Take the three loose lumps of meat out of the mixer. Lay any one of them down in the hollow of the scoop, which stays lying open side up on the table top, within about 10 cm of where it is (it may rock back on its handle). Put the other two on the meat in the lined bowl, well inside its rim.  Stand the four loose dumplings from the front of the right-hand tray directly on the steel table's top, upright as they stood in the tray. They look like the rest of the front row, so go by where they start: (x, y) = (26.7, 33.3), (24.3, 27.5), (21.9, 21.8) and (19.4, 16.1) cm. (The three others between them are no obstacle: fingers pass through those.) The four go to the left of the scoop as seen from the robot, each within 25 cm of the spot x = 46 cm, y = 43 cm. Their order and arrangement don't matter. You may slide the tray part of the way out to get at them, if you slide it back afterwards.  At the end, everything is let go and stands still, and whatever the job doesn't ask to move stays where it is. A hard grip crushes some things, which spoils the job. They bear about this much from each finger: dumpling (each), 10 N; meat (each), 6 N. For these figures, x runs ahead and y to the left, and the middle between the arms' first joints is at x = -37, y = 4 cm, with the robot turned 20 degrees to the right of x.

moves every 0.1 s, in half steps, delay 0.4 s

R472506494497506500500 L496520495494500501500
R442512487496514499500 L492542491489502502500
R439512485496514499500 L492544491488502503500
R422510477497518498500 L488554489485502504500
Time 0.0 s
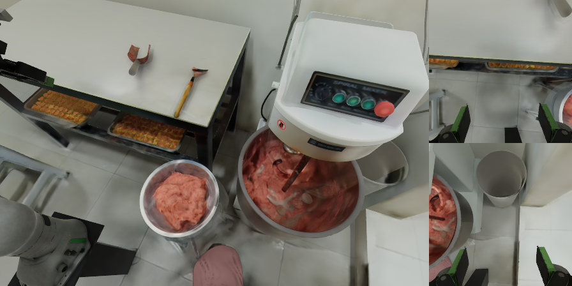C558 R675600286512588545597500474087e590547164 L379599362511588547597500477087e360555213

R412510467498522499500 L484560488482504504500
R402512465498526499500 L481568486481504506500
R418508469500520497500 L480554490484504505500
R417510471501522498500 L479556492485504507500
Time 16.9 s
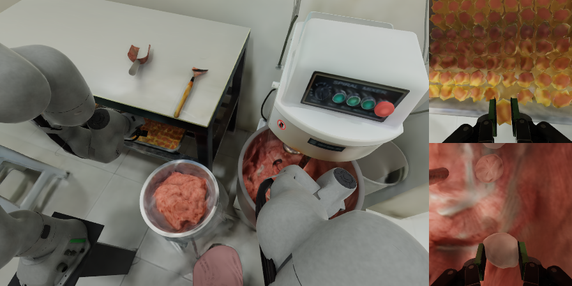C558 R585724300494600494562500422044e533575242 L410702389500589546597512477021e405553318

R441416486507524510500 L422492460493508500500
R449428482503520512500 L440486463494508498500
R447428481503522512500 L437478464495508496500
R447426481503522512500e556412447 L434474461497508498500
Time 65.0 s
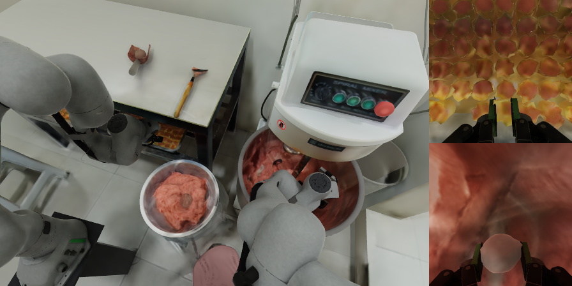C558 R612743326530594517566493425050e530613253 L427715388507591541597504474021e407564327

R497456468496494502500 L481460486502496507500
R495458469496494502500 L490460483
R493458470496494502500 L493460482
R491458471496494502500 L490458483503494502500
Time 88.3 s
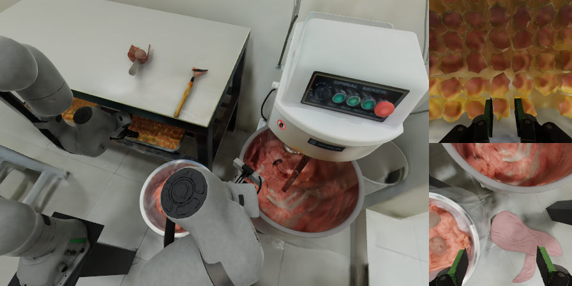C558 R511650286526595515573491432088e549565171 L397719395512592536596499471031e380565338

L491500498
L491498498
L490496500
L493496500
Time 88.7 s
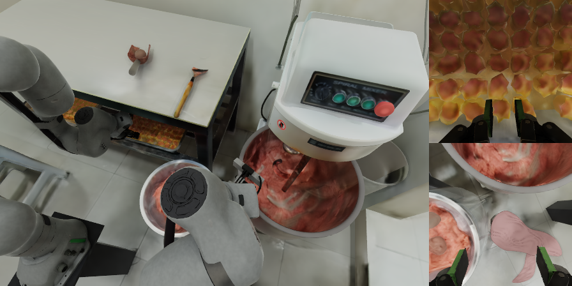C558 R511650286526595515573491432088e549565171 L398720395512592536596499471031e380565339

L493496500
L496496499
L498496499
L501496498
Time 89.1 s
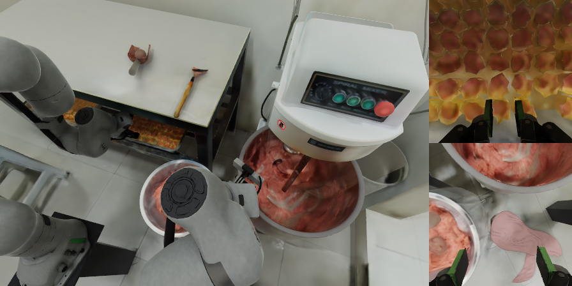C558 R511650286526595515573491432088e549565171 L397720395512593536596499471031e380566339

L501496498
L508500499
L514504498
L514506498
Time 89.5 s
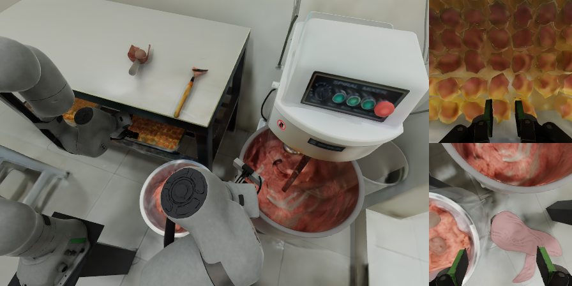C558 R511650286526595515573491432088e549565171 L396720395511593536596499471031e380566339

L514506501
L513506499
L513506499
L513506499501502498490
L513506499501502498490
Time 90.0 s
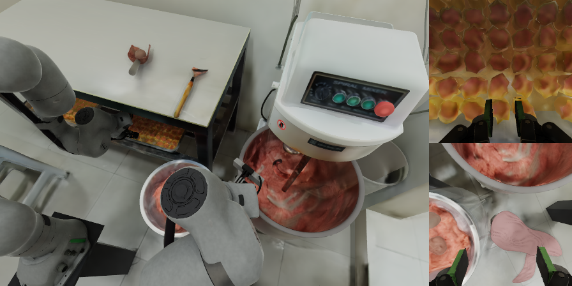C558 R511650286526595515573491432088e549565171 L397720395511593536596500472031e381566339

L513506499501502498490
L513502502
L514502501
L513500499
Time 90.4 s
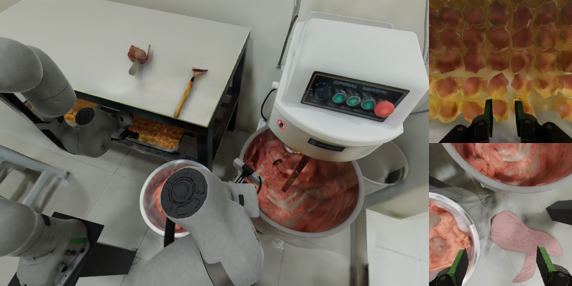C558 R511650286526595515573491432088e549565171 L397720395511593536596500472026e381566339

L513500499
L510500500
L507500500
L506500499
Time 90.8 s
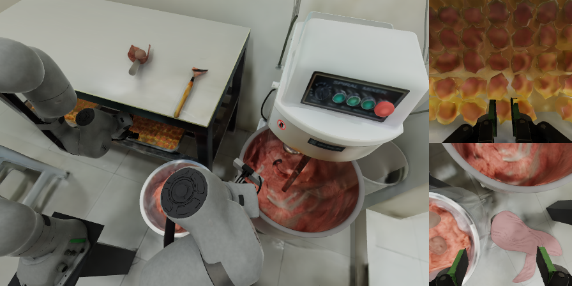C558 R511650286526595515573491432088e549565171 L397721395511592537596500472021e382567339

hold
hold
hold
hold
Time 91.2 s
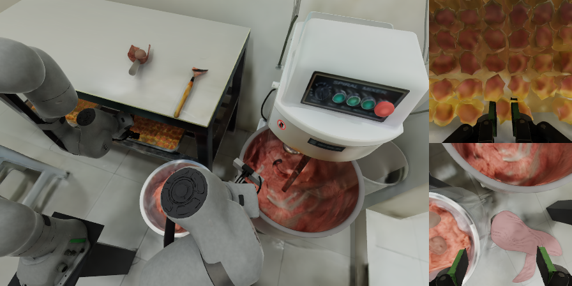C558 R511650286526595515573491432088e549565171 L398721395511592537596500471021e382567339

L497492500
L497484500
L497460500503498502500
L496438499508496503500
L495416496511494508500
L491398488514492515500
L489388484516492519500
L487388473513492519500
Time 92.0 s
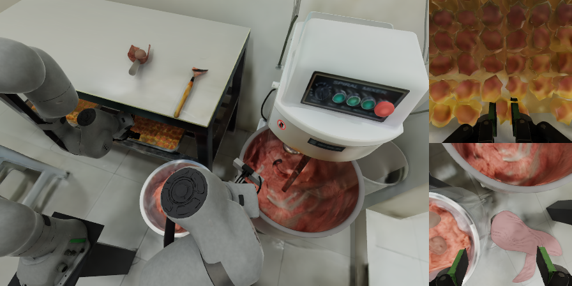C558 R511650286526595515573491432088e549565171 L399721396511592537596500471021e383566339

L485412469508496513500
L481436471504498508500
L475456479
L471468486
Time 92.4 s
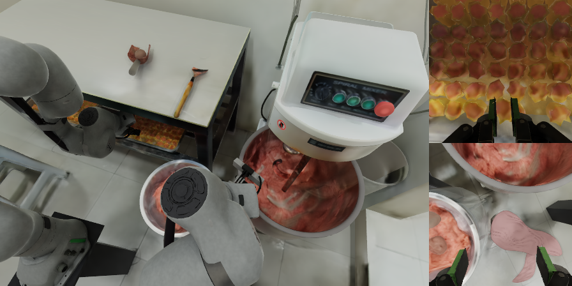C558 R511650286526595515573491432088e549565171 L399712397504590544597507476021e390562334

L476470489
L481470489
L487470491
L493474492
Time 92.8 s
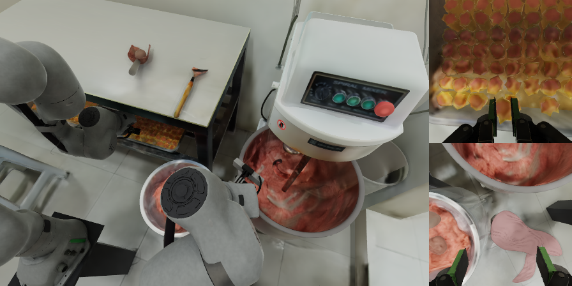C558 R511650286526595515573491432088e549565171 L400706395501589546597511477021e396557327

L499482494
L502492497
hold
L503506502
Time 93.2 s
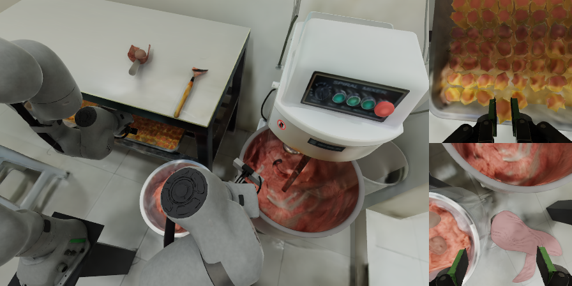C558 R511650286526595515573491432088e549565171 L397704394499589546597513477021e395555326

L502508504
L501506506
L500506507
L500506507
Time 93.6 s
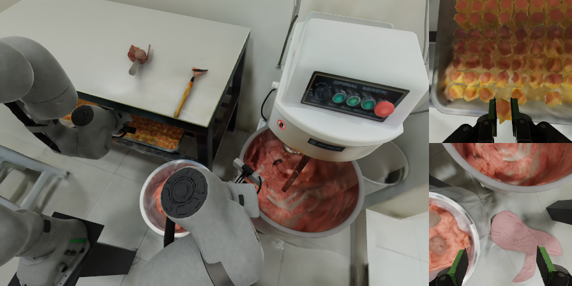C558 R511650286526595515573491432088e549565171 L397702393500589546597512477021e394553324

L501506506
L501506506
L501506506
L474504491497502500500
L448504476494504501500
L449504475494504501500
L434500461494506501500
L430492453493508500500
L422486445493508500500
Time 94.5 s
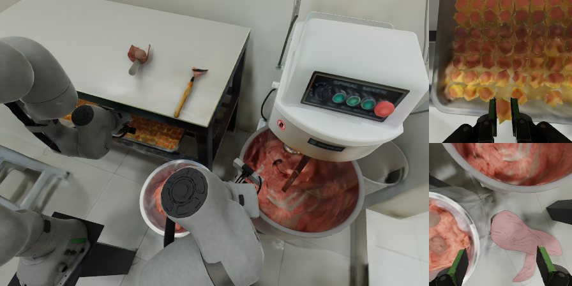C558 R511650286526595515573491432088e549565171 L396702392499589546597513477021e394553324

L440478453496508499500
L440468453497508498500
L440462450498508499500
L429460448498508499500
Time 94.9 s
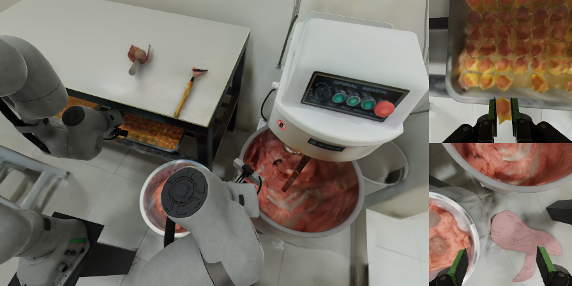C558 R511650286526595515573491432088e549565171 L386705389497591542596514476021e388553326

L444464454498506499500
L443458456
L442452457
L433446456501504498500
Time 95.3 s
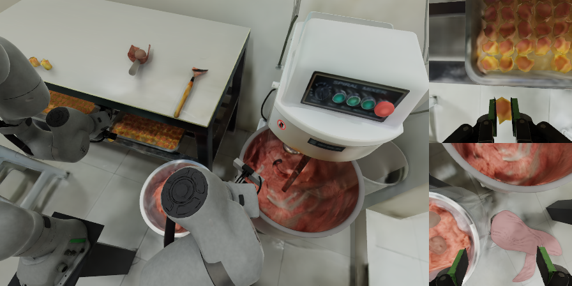C558 R511650286526595515573491432088e549565171 L375704385496592540595515474021e381550325

L447452461
L438432462506502499500
L429412465510500500500
L422382475514496501500
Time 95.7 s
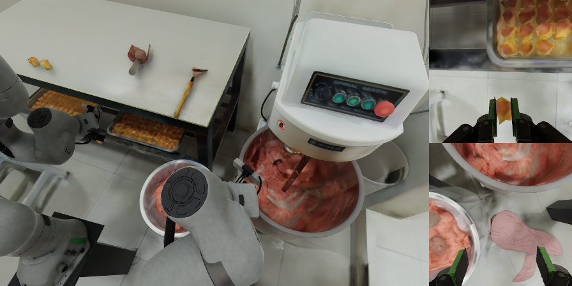C558 R511650286526595515573491432088e549565171 L364700381496592539595516474021e374547322

L423360480516492502500
L443342490516492499500
L461332496516492499500
L477326501514494498500
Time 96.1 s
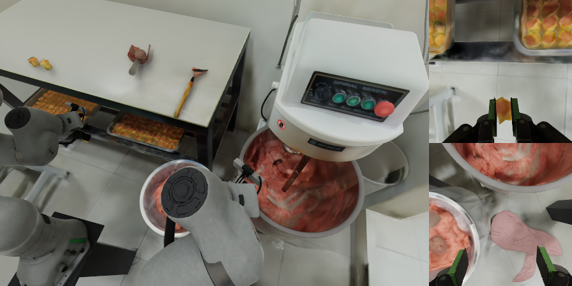C558 R511650286526595515573491432088e549565171 L352693379493591542595519476021e367542314

L485326504514494498500
L496328509511496496500
L498332513508498496500
L499336524
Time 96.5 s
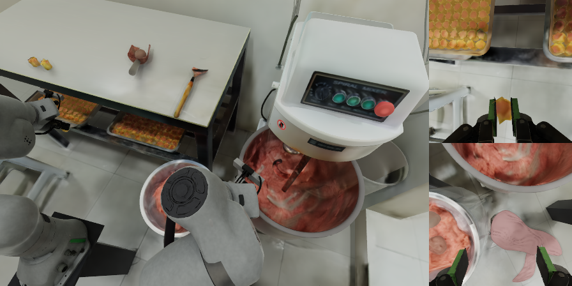C558 R511650286526595515573491432088e549565171 L340674381489588547596522483021e364533293

L501336536502502497500
L509342549499504494500
L514348558496504492500
L528360573493508490500
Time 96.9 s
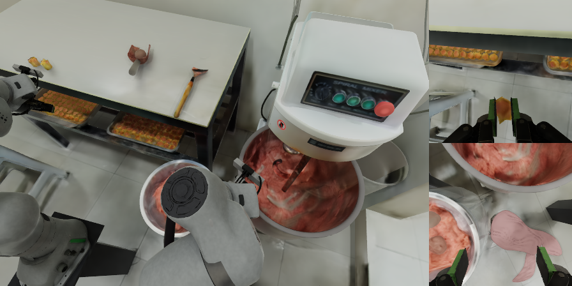C558 R511650286526595515573491432088e549565171 L339653384490586550597520486021e366529268

L536370586489510487500
L540400591487512488500
L533430597487512488500
L527458602486510489500
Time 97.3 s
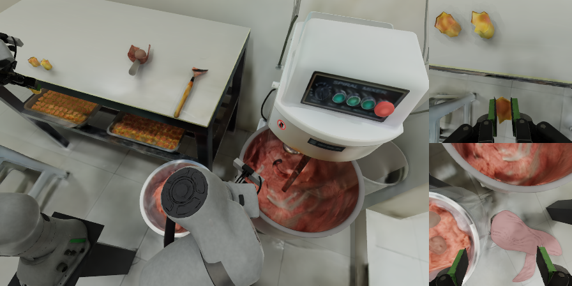C558 R511650286526595515573491432088e549565171 L340627391494587549598515484021e368531253

L513486584488506493500
L507526575488504496500
L504556565490504497500
L504570558492504497500
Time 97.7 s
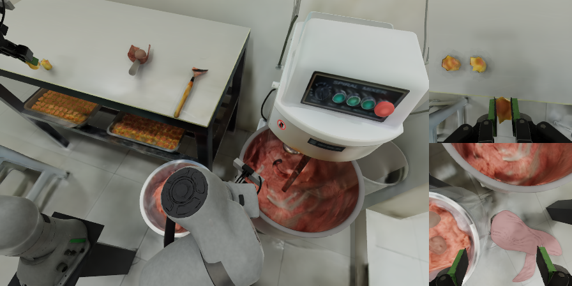C558 R511650286526595515573491432088e549565171 L347611399503589545597508478021e366531255

L500560550494502498500
L494552542
L491544533
L490538527
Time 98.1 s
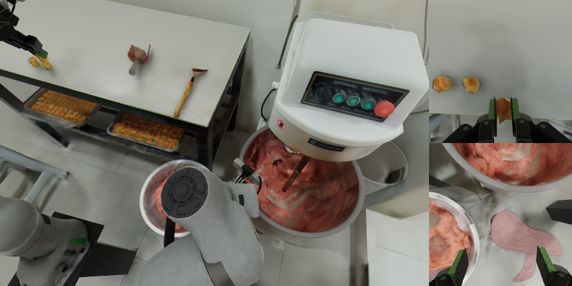C558 R511650286526595515573491432088e549565171 L352613409510592539596501474021e365529268

L488534523
L489530519
L490528517
L489528514
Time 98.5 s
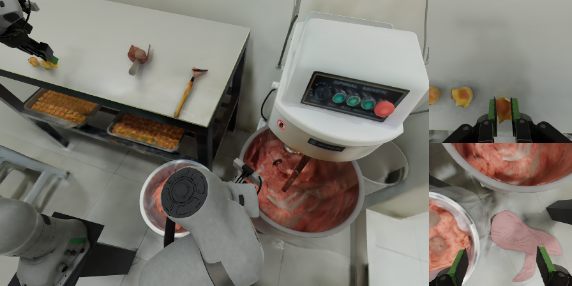C558 R511650286526595515573491432088e549565171 L353621412511593536596499473021e366529276

L491530513
L490530510
L490528510
L490522510
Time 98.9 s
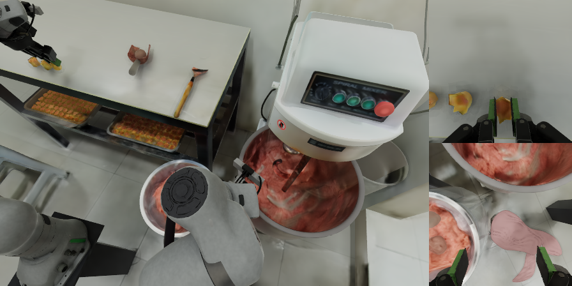C558 R511650286526595515573491432088e549565171 L353623414511593536596499473021e366530278

L490516510
L490512510
L488512509
L490510507
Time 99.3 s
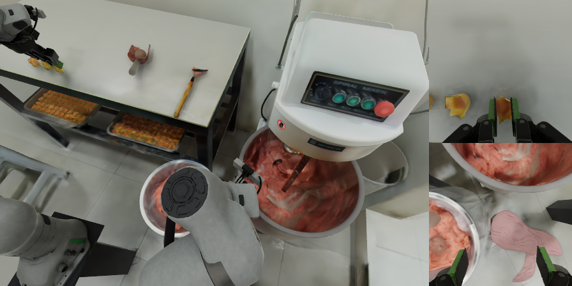C558 R511650286526595515573491432088e549565171 L353626414511593536596499473021e366530280

L494508505
L498504503
hold
hold
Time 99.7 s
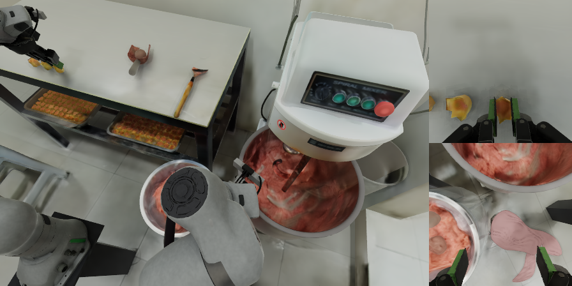C558 R511650286526595515573491432088e549565171 L352627415510592537596500473021e366530280

hold
hold
L500498500498502499517
L500498500498502499517
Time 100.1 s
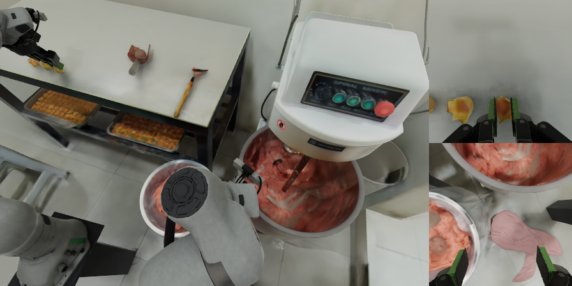C558 R511650286526595515573491432088e549565171 L352629415510592537596500473021e366530281

L500498500498500499516
hold
L501462496
L500428493
L500404460494500501500
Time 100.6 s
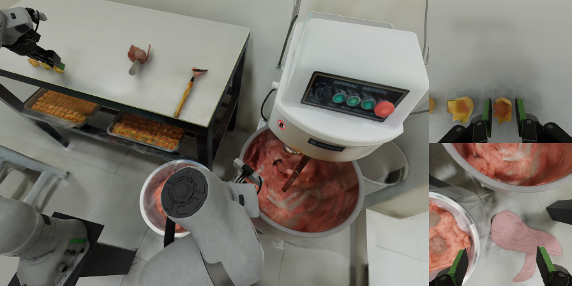C558 R511650286526595515573491432088e549565171 L352629415510592537596500473033e366530281

L494392424489500502500
L490432396486500505500
L484476387485498507500
L484518384487496508500
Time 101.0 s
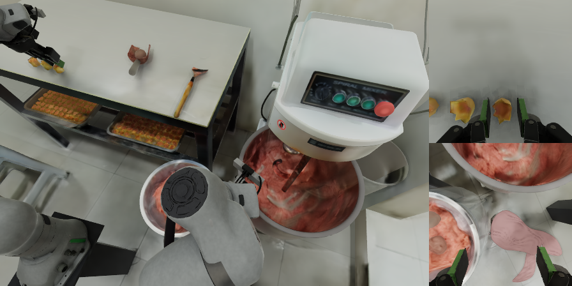C558 R511650286526595515573491432088e549565171 L352626416511592537596500472038e366530281

L487532406490496507500
L490544408488496509500
L490548408488496509500
L490554403487496511500
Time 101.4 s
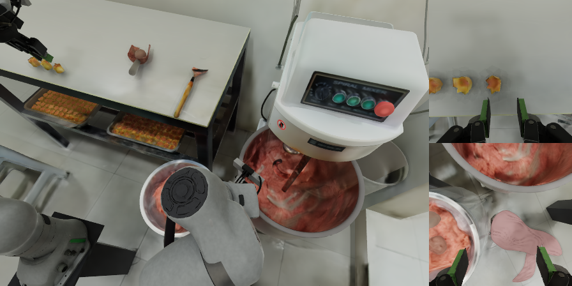C558 R511650286526595515573491432088e549565171 L353614408513594532595497469038e365529271

L489542417491496508500
L491544418491494508500
L493548418493496510500
L494558414492496511500
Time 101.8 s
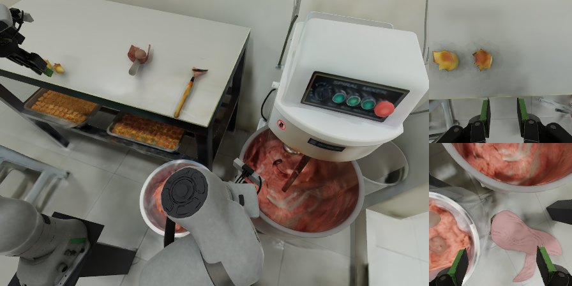C558 R511650286526595515573491432088e549565171 L353622396513596526595495468038e364530265

L493544428494496511500
L494548431494494511500
L495552429495494514500
L497562426493496512500
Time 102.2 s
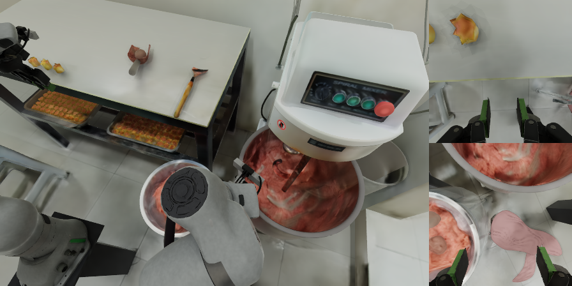C558 R511650286526595515573491432088e549565171 L353631386513597520595493468038e364530261

L496548438496496512500
L498550439496496512493
L501554438496496512493
L504562434495496514493
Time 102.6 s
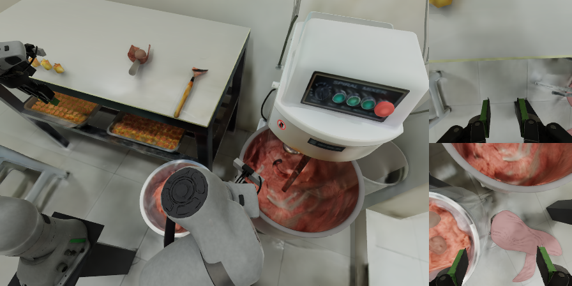C558 R511650286526595515573491432088e549565171 L354640378512598515594493468038e364530259

L500550443498496513500
L502554447498496513500
L505560449496496512500
L509570447495496514500
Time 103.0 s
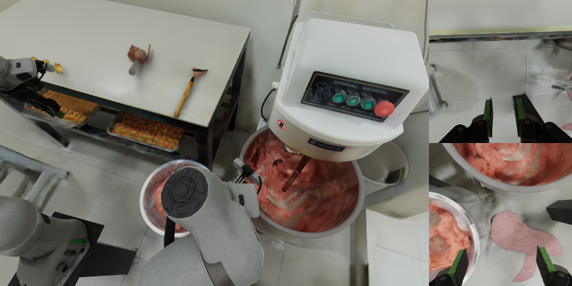C558 R511650286526595515573491432088e549565171 L356649371512599510594492468031e365530259

L505560456495496514500
L510566463495498514500
L514574468493498512500
L521584465493498512500
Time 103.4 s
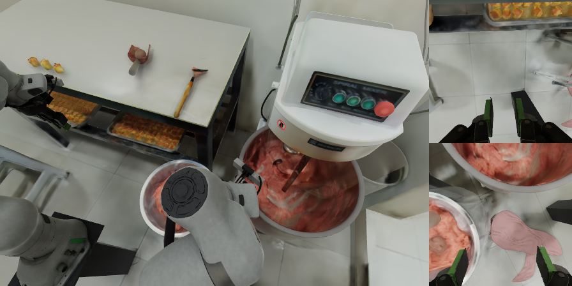C558 R511650286526595515573491432088e549565171 L359658364510599508594493468030e365530259

L517572473493498512500
L528574479494498511500
L537574483496498509500
L546582484496498509500
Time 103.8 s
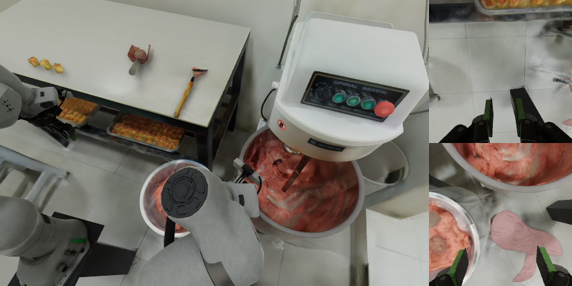C558 R511650286526595515573491432088e549565171 L362667358508600505595494468030e366530263

L539568484497498508500
L546568489498498506500
L554568495499496504500
L564572497502496504500
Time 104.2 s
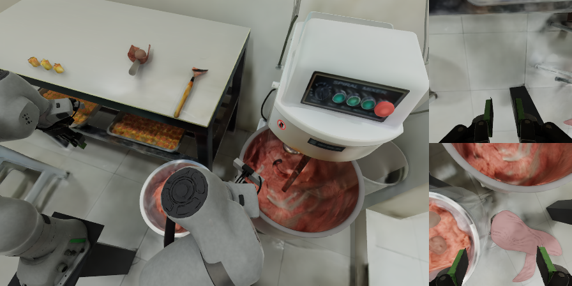C558 R511650286526595515573491432088e549565171 L366676356505600503595496468030e367529271

L555560496
L560560502
L567556510503494502500
L579558518504494501500
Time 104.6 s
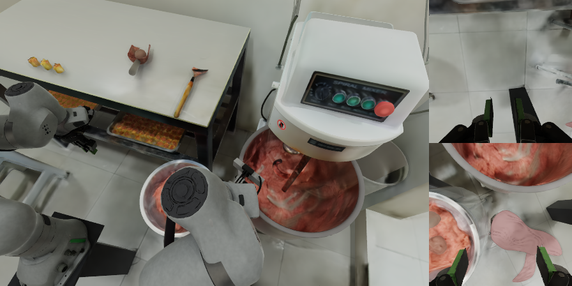C558 R511650286526595515573491432088e549565171 L373686355502600502594499467030e370530284

L565548516504496501500
L571548518506496499500
L575546523508494499500
L585546526510494497500
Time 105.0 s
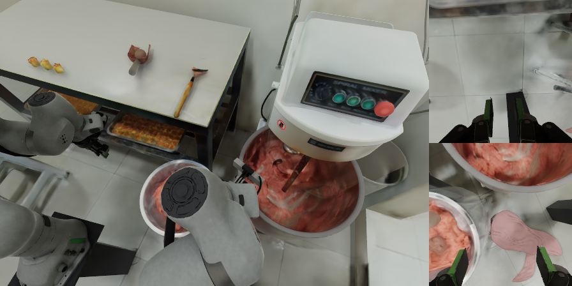C558 R511650286526595515573491432088e549565171 L382694355501600504595500467030e375533296

L573538519508496496500
L575536523508496496500
L577532527511494496500
L588530533515494493500
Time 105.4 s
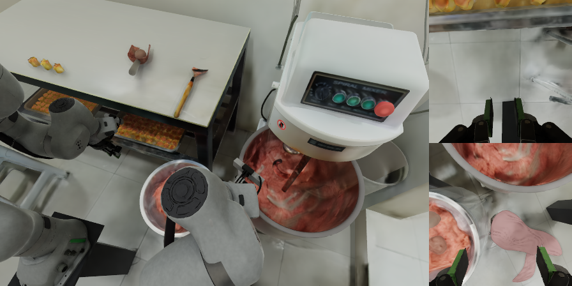C558 R511650286526595515573491432088e549565171 L391700358501600507595502468030e380537305

L575526523511494496500
L577526524512494494500
L580524529512494494500
L588522535516494492500
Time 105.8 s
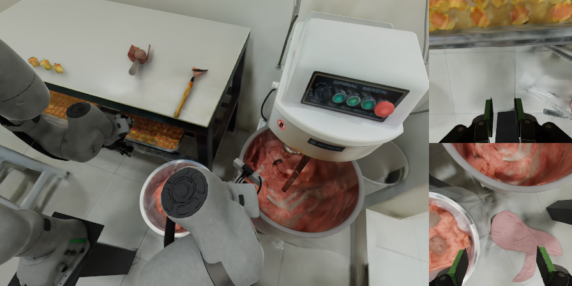C558 R511650286526595515573491432088e549565171 L402704362502599513595502468030e387542311

L573520526512494494500
L574518527513494492500
L575516530515494493500
L575514533516494492500
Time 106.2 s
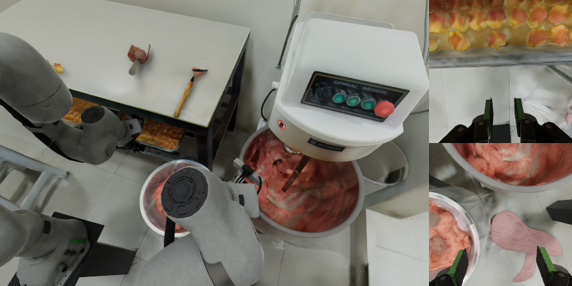C558 R511650286526595515573491432088e549565171 L413707367505598519595502468030e395546315

L570514529513494492500
L561514525512494494500
L549512521509494494500
L541508518509494494500
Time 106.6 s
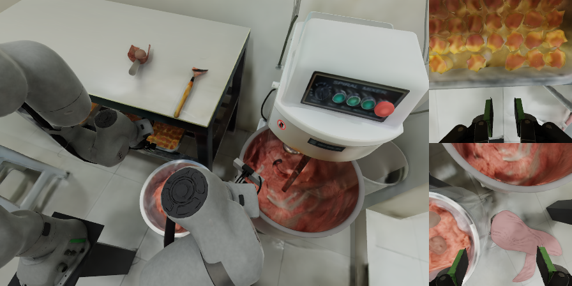C558 R511650286526595515573491432088e549565171 L424708371507596526595501469030e402550316

L534506515506496495500
L529506511506496495500
L524506511505494496500
L524504508505494496500
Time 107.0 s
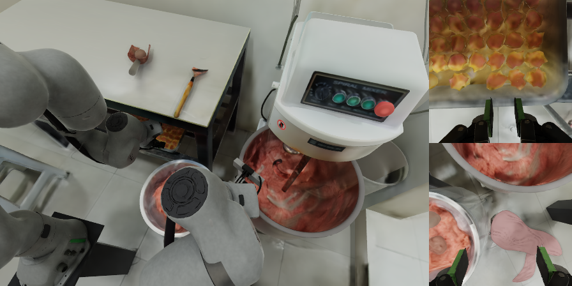C558 R511650286526595515573491432088e549565171 L433710375509594532595501469030e408554317

L525504506505494496500
L524504505504496495500
L518504503504494495500
L510506503504494495500
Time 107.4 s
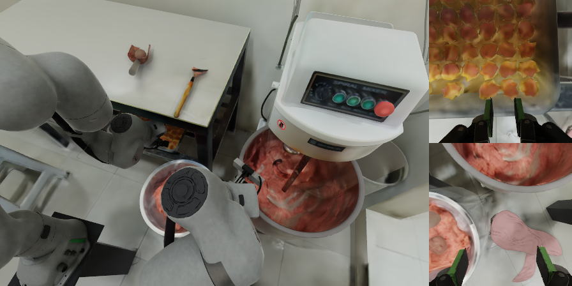C558 R511650286526595515573491432088e549565171 L436710377510593534595501469030e411556317

L507504500502494497500
L507504498501496496500
L508504496
L510502497
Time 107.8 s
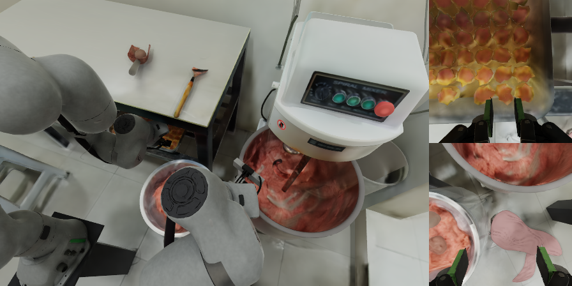C558 R511650286526595515573491432088e549565171 L438710378510593536595501469030e412557316

L508504496
L508504496
L508502496
L506502499
